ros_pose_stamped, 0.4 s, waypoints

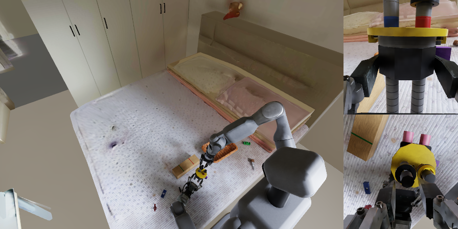R 422 -31 280, 8 20 -98, -81 -56 -18, 33. L 414 -10 167, 31 -95 3, -94 -31 -15, 64. Camera 41 520 1495, 56 -40 -73, -58 -81 0
right_pose: {position: {x: 0.4222, y: -0.0308, z: 0.2801}, orientation: {x: -0.882, y: 0.459, z: 0.011, w: 0.106}}
right_gripper: {position: 0.0325}
left_pose: {position: {x: 0.4140, y: -0.0103, z: 0.1671}, orientation: {x: 0.532, y: -0.452, z: 0.609, w: 0.377}}
left_gripper: {position: 0.0640}

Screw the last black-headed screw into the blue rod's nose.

right_pose: {position: {x: 0.4226, y: -0.0333, z: 0.2810}, orientation: {x: -0.931, y: 0.349, z: -0.004, w: 0.103}}
right_gripper: {position: 0.0000}
left_pose: {position: {x: 0.4142, y: -0.0101, z: 0.1669}, orientation: {x: 0.532, y: -0.452, z: 0.609, w: 0.377}}
left_gripper: {position: 0.0445}
